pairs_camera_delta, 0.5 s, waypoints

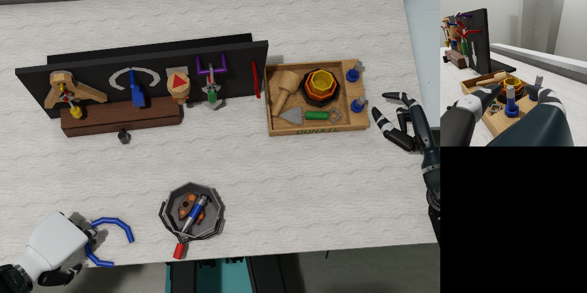R 325 -91 1186, -80 -57 19, 60 -77 21, 29, tips -6 68 200, 0 114 198, -12 80 139, -35 88 135, -57 99 133. L -266 212 1155, 23 41 88, 50 -83 26, 42, tips -17 75 181, -7 169 173, 5 111 123, 28 117 119, 51 127 115. Camera 1231, 0 -30 -95

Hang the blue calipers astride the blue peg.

R: rotation rx=+0.0 ry=+0.0 rz=+0.1 grip=+5 thumb thumb_x=+0 thumb_y=+1 thumb_z=+0 ring ring_x=+0 ring_y=+0 ring_z=+0 | L: position x=+6 y=+16 z=+38 rotation rx=-0.1 ry=+0.1 rz=-0.1 grip=-3
